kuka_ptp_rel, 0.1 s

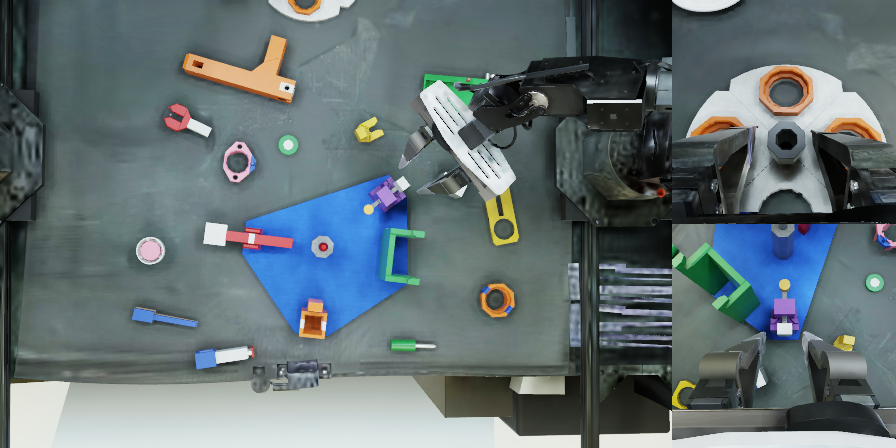R joints -9 -14 48 36 39 109, -35 -146 104, -31 40 -87, 79 61 0, 36. L joints 44 36 3 -62 37 97, 292 -5 24, -10 -69 -71, -99 14 1, 42. Camera -122 0 852, 3 -6 -100, 0 -100 6

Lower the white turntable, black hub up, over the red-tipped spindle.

R: GRIP(36.6)
L: PTP_REL {A1 -0.05, A2 -0.06, A3 0.07, A4 -0.20, A5 -0.17, A6 0.10}
L: GRIP(0.0)
